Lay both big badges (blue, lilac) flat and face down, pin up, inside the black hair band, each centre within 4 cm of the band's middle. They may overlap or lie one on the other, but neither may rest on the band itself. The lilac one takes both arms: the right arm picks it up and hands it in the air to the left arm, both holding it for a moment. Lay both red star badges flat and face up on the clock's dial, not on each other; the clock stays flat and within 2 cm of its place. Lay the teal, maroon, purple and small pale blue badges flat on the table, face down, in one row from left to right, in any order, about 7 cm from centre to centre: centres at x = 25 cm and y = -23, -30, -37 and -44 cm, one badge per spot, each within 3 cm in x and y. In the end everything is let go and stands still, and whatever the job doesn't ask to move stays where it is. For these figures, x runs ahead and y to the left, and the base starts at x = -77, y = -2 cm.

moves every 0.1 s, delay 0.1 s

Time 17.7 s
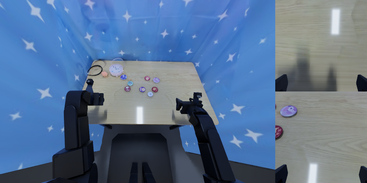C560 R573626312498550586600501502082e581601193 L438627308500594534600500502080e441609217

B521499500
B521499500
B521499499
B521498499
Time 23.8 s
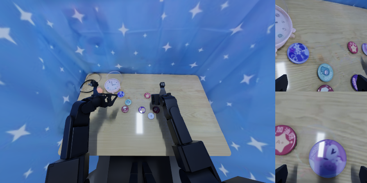C560 R543646321493582557599501510082e571613220 L467622313553555565584455470080e441609204

R504502503e510498506 L504504494
R504501503 L503505494
R504501502 L502505494
R504501502 L501504494
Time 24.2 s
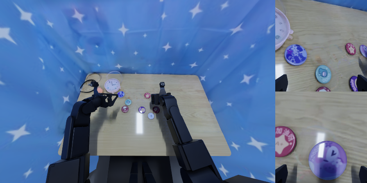C560 R543646322493582557599501510082e572613221 L468622313553554565583454470080e442609204

R504501502 L501504494
R504500502 L501503496
R502500501 L501501498
hold
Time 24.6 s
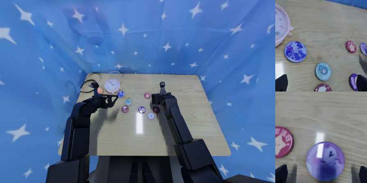C560 R543646322494582557599501510082e573613221 L468624312553555565583453471080e442609203

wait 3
R500501501
R500503501
R501507503
R501511504
R502513505
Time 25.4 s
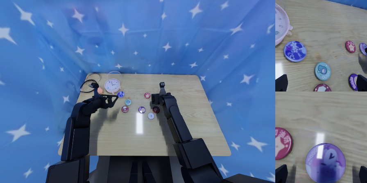C560 R543649323493582557599501511082e573613222 L468624311554554565583453471080e442609203

R502514505
R503511503
R502509501e506498504
R501506500e507498503
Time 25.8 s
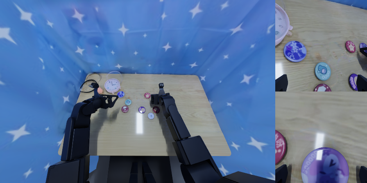C560 R543653325493582557599501510082e574613224 L468624311554554565583453471080e442609203

R502505501
R499503500
R499502500
hold
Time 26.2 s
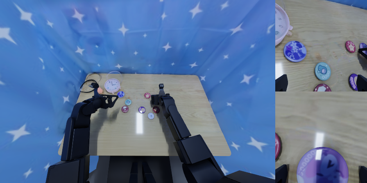C560 R544655325494582557599500510082e575612225 L468624311554554565583453471080e442609203

hold
R499500500500500500460
R499500500500500501460
R499500500500500500460
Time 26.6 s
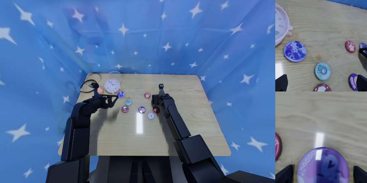C560 R544655325494582557599501511063e575612225 L468624311554554565583453471080e442609203

R500500499500500500460
R500500499500500500460
R500500499500500500460
R500497499
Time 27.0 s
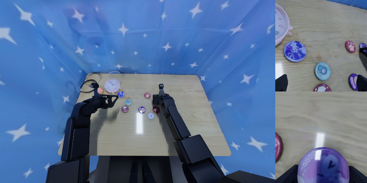C560 R544655325493582557599501511057e575612225 L468624311554554565583453471080e442609203

R500494499
R499487500500501501490
R498481500499501503490
R494473502500501507490 L503499500501501498500
R492467504500502510490 L504498501502501497500
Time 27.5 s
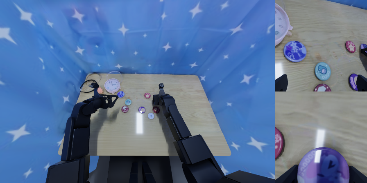C560 R544653323492584553599503510057e575612225 L468623311554554565583453470080e442609203

R491466506498504514490 L508499501503502495500
R487467508497505517490 L513498502506503492500
R484467509498505518490e492500510 L517499502508504490500
R483468507497505519490e493500509 L521500502508505488500
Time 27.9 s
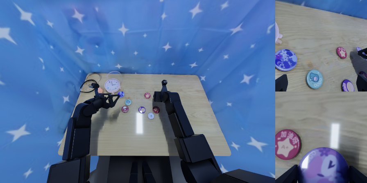C560 R541646323479586546597522504057e573613226 L472621312561542567577448463080e442609203

R487470505497504518490 L523500502508506487500
R487469507497506519490 L524499504509506486500
R484469506496506519490 L524498506510506486500
R483469506496505519490e496499511 L524496509510505486500
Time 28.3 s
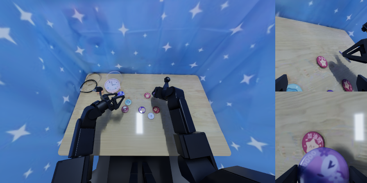C560 R536638323461583539589545494057e571613229 L481620312572519566563441449080e443609204

R486469506497505519490e503498512 L523495510510505486500
R490471505497504516490 L524495509511506486500
R492472504496504516490 L524496510511506486500
R490471505496505518490e501498509 L524496511510506487500
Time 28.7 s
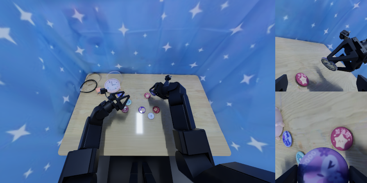C560 R531631324443575534574564482057e569613232 L490618313578492562545439435080e446611211

R484469505497505519490e502498510 L525498510510506487500
R487471503497503516490 L525497509510506487500
R492473503496504516490 L524498511508505488500
R490472505496506518490e498499507 L522496511509504488500
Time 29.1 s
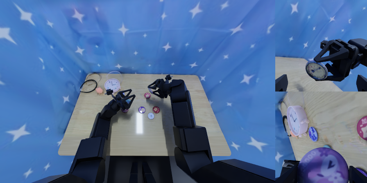C560 R526623324428562531555578470057e569612235 L500616314579467551527444422080e451613221

R484469504496505519490e497498507 L518493514507503490500e509499533
R488472502497503515490 L515491517505502491500e501497530
R493478503500502510490 L512495507504504500500
R491478503499503512490e499499503 L506492511502501499500
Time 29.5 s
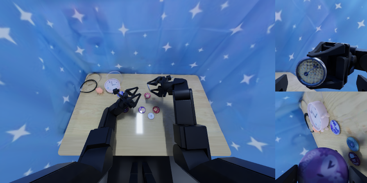C560 R523616325418548532534585459057e567612237 L508614317575451545517448416080e457613232

R486474501496503517490e499499504 L511488509503501500500
R492476503497504512490 L514487512e489496515
R493477503499503511490 L513484512e484496516
R494479503500503510490e499499501 L508487504504504503500
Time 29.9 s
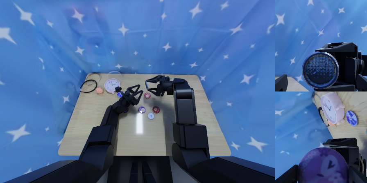C560 R519611325412536532517586451057e566612237 L512612320573450546516447417080e457613234

R492482501500502508490e506499502 L500488507503501502500
R499489500 L500489506503501501500
R502492500 L500490505504501501500e489497509
R501492501503500499490 L499491505504500502500e489497509
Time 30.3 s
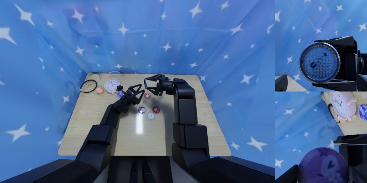C560 R517608325410528533508585449057e566612237 L513611320574450545515447417080e454612235

R501492501503500499490 L499493504504502504500
R501492500 L499493504503501502500
R501492500 L500493504503501502500
R501493501 L499494503
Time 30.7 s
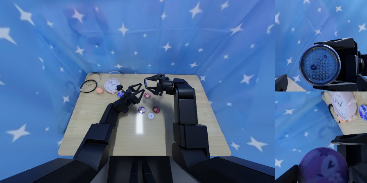C560 R517608325410528534508586449057e566612237 L513610321574450544515448416080e452612237

R500496501 L499496501
R500497501
hold
hold
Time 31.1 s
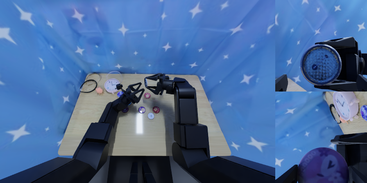C560 R517606325410528534509587451057e567612238 L513609321575450543516450415080e451611238

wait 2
L501498501
L503497502
L507494505
L510491507e496497509
L512488508e496497510
L513488504
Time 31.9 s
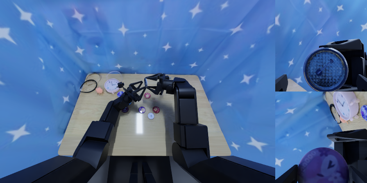C560 R517606325410528534509587451057e567612238 L515608324576451544516450415080e451611239

L506492505
L505493503
L505495502
L505494501e498498503
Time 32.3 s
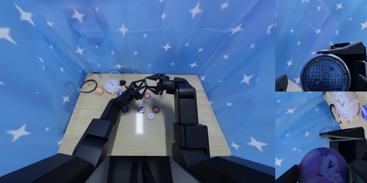C560 R517606325410528534509587451057e567612238 L517606325577452543517450415080e450611242

L505494501e497498504
L504495499
L499497502
L499497502
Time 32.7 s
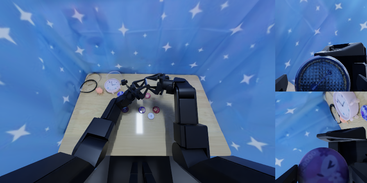C560 R517606325410528534509587451057e567612238 L519605325576451542516450415080e450610243

L499497501
L500497501
L500497501499499499460
L500497501499499499460
L500498499500500499460e497498501
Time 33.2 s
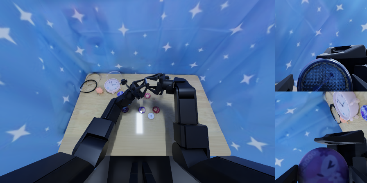C560 R517606325411528534509587451057e567612238 L519605326576451543516450415057e450610243

L500500499500500499460e497498501
L500500499500500499460
L500500500500500500460
hold
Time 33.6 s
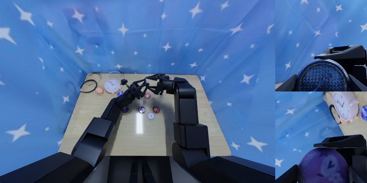C560 R517606325410529534509587451057e567612238 L519605326575451543516450415057e449610243

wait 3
R500500500500500501520
R500500500500500501520
R501500500499500500518 L498499500
R502500499e514498501 L497500500
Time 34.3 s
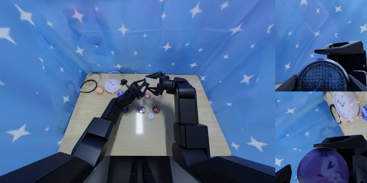C560 R517606325410528534509587451075e568612238 L519604326575450543516450415057e449610243

R505500501501499499500e520497502 L489501500498499501490
R510504501502498496500 L483502500497498502490
R507505503504497494500 L474505500495495505490
R501506502506495493500 L469509499492493506490
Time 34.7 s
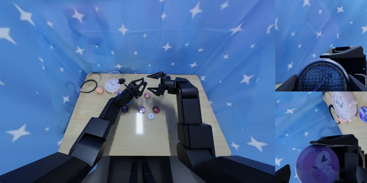C560 R519606325410529533511587453075e572612238 L515604327575453546518448416057e446610242

R496512502507494489500 L465512497489491508490
R492516501508493487500 L462511501488489509490
R492511500505495492500 L476503497494494505490
R491511500505495491500 L476502498493493504490
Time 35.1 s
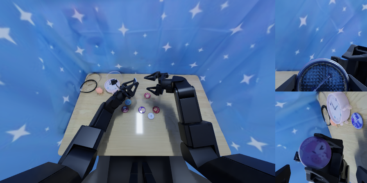C560 R516609325411537529526590465075e577611241 L501609329573470561535440428057e439610232

R489514501509493488500 L470507503489490507490
R491511499505494491500 L476504497493493505490
R492513500505495491500 L474505498493493506490
R490514501509493488500 L470507503489490508490
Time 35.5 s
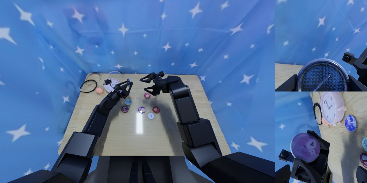C560 R512612325414543527538590476075e578610243 L494612331569483571546435440057e436609226

R491511499505494491500 L475502499493493504490
R492512500505495490500 L474504497493493505490
R490514502509493487500 L469510503488490508490
R491511500506494491500 L476504498493493505490
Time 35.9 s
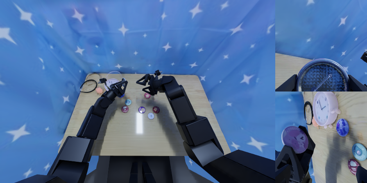C560 R507616325418552525551585490075e580609246 L484615333560499580558432455057e434609222

R492511501506495491500 L475503498493493506490
R491515500508493488500 L469510502488490509490
R492512499505494491500 L476504498493493506490
R492512501506495491500 L476503498493494506490e503499491
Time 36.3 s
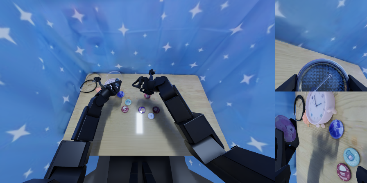C560 R502620324423559524562578505075e581607251 L472618335549515586570434472057e433609219

R491515501509493487500 L469511501488491508490e504500493
R491512499505494491500 L475505500493491505490
R492511500506495491500 L480504500493493505490
R490514501509494488500 L473509501489491507490
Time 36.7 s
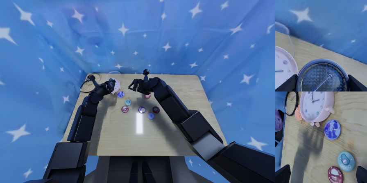C560 R498623324429565525570570516075e581606254 L463621336539530587577438487057e433608218

R491511499506494491500 L480504501493493505490
R491511500506494491500 L478500504494493506490
R489514501509493488500 L470503507490490508490
R490511500505494491500 L478498507494493505490
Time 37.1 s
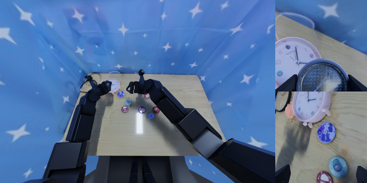C560 R494626324436571528577557530075e580605258 L453627336526546585583445505057e433608219

R489510500505494491500 L477497507494493506490
R487512501509493488500 L469505505489491508490
R487509499506494492500 L478501506494494505490
R484509498506494493505 L475501507494493506490
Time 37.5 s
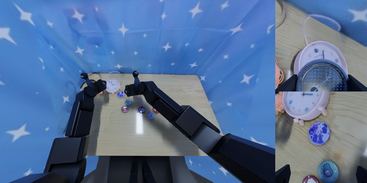C560 R491631324444577531581542542075e579603263 L444627339512558581586454520057e432608223

R482510499509493489505 L468511504488490509490
R483507498505494492500 L477508504491493506490
R481506498505493493500 L478505507492494506490
R483510500509492489500 L472512503488491507490
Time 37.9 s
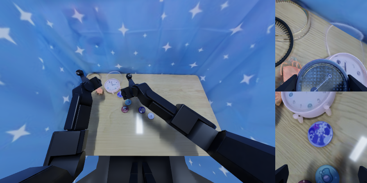C560 R487634324451580535581526552080e575602267 L433629341496568573587467536057e430607230

R485509499506494492500 L477510504492493505490e499497515
R482508498505494493500 L475508506491493506490e499496518
R484510502507494491500 L469513503487490508490
R486508501505495493500 L479509505492493504490
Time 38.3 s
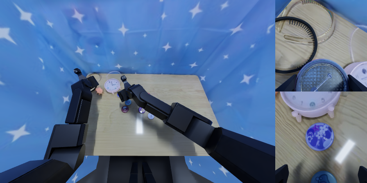C560 R482638324459582540579510561080e572600270 L421633342480576562585482550057e429606236

R486508502503496496500 L480508505492494505490
R488509505504497496500 L477513501490493506490
R489509505503498496500 L479512504492494505490
R488508504501498498500 L482509504494495504490
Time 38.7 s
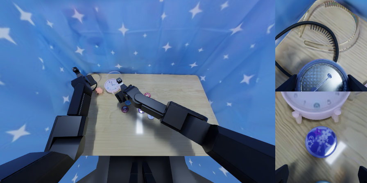C560 R479641325461582542577504564080e568599273 L415635344472579554582491557057e428604243

R490507506 L485512501494496503490
R492508507 L487512501494496502490
R492505505501500499500 L489509500496497502490
R492505503 L492508501497498501490
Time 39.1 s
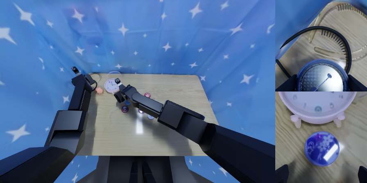C560 R477644327462582543576502565080e565599274 L410638346466581547579497561057e427603247

R492504503 L494508500
R493504504 L494508501
R493503504 L495507501
R492502503 L495507500
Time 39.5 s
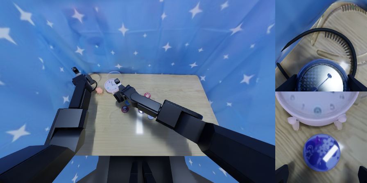C560 R476646328462582543576501565080e563598274 L408640346465582546578499562057e427602249

R492502503 L496507500
R493501502e495494507 L497505500
R495500501e496495506 L498503499
R497498501 L499502499
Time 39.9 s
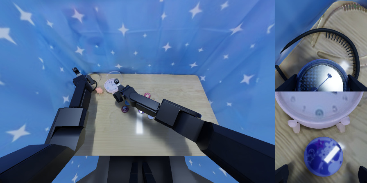C560 R474647328462582543576501565080e562598275 L408642347465582546579500562057e427602250

hold
L499502499
R498500500
hold
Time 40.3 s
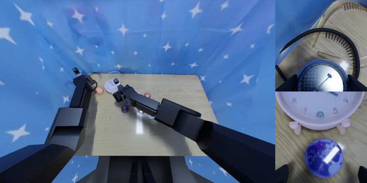C560 R474647329462582543576501565080e562597276 L408642347465582545578499562057e427602250

hold
R497498500
R497498500
R498498500
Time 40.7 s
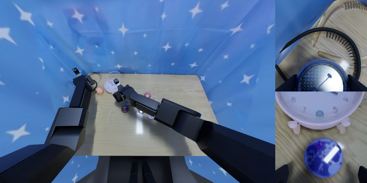C560 R474647329462582543576501565080e562597276 L408643347465582545578499562057e427602250

hold
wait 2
R499501501 L499500500
R499503502 L499502501500499501490
R498507504 L496507502500497501490
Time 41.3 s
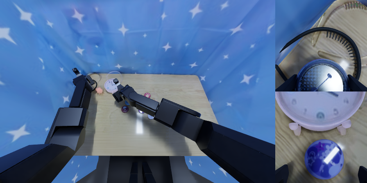C560 R474647329462582543576501565080e561597276 L407643347465582545578499563057e427602250

R497509505 L497511504499497500490
R496511506 L498515504499496499490
R497512506 L500517504499496499490
R499510505 L501518502499497499490
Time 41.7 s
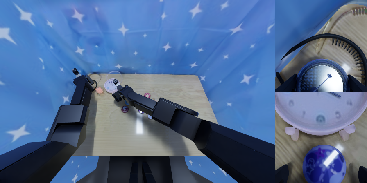C560 R472651331462581543575500566080e558597277 L404647349461581543574500567057e428601253

R501509503 L501517502499497499490
R501507501 L502514501
R500505500e499495505 L504511501
R499503499e499495505 L505508501
